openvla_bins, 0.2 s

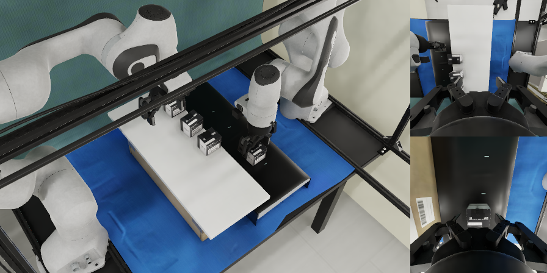R 167 41 1418, 0 64 77, 77 -49 40, 85. L -106 -60 1174, 0 63 78, -79 48 -38, 85. Camera 1258, 0 -63 -78

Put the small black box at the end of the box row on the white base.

128 130 131 128 128 128 255 128 128 128 128 128 128 255
